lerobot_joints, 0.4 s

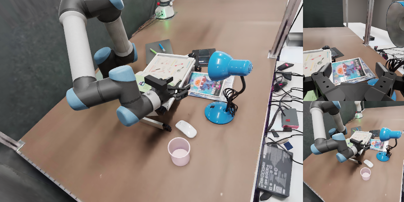R joints -228 -63 89 -49 -34 -162, 560 -116 243, 28 94 -22, 96 -28 2, 85. Camera 796 -599 729, -45 52 -72, 86 47 -20
{"j1.pos": -228.0, "j2.pos": -62.8, "j3.pos": 88.7, "j4.pos": -48.9, "j5.pos": -33.8, "j6.pos": -162.0, "grip.pos": 100}

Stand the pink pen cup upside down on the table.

{"j1.pos": -241.3, "j2.pos": -56.2, "j3.pos": 81.7, "j4.pos": -45.3, "j5.pos": -28.6, "j6.pos": -162.5, "grip.pos": 100}
